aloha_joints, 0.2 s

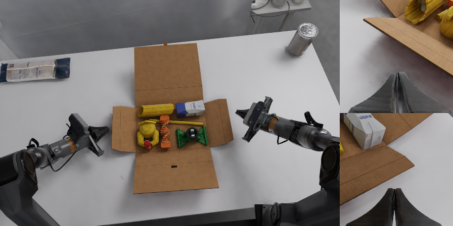R joints -4 99 -32 -81 -42 13, 349 -261 71, 64 50 -58, 74 -61 29, 0. L joints 17 116 -42 83 -57 -25, 367 220 24, 50 -71 -50, -81 -59 3, 0. Camera -2 3 875, 43 -3 -90, -12 -99 -3
[0.293, 2.021, -0.727, 1.450, -0.995, -0.444, 0.00, -0.071, 1.734, -0.553, -1.406, -0.737, 0.228, 0.00]

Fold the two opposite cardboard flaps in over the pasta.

[0.293, 2.021, -0.727, 1.450, -0.995, -0.444, 0.00, -0.204, 1.846, -0.637, -1.629, -0.939, 0.433, 0.00]
